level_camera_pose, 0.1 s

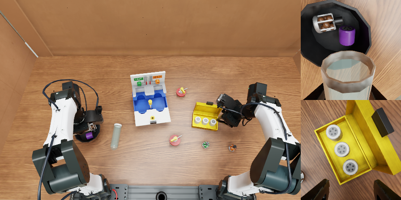R 319 803 335, -37 89 25, 60 3 80, 50. L -309 788 269, -16 98 -10, 35 -4 -94, 39. Camera 923, -1 89 46, 100 1 0
R580701334463589525560503580050 L423697317484598490535496406039

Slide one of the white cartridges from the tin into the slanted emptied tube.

R581706330468592524564502577049 L435698320502599489531489405029
